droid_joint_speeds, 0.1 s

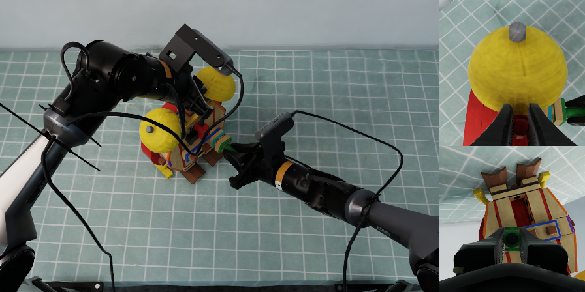R joints 33 92 -33 -35 -29 39, 299 -26 123, 53 70 -48, -67 69 26, 16. L joints -33 94 -96 -11 62 15, 351 40 279, 39 -40 -83, -71 -70 0, 9. Camera -7 -3 852, 40 0 -92, 1 -100 0

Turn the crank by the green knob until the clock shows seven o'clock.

[0.08, 0.08, 0.06, 0.25, -0.09, -0.21, 0.89, 0.00, 0.00, 0.00, 0.00, 0.00, 0.00, 0.93]
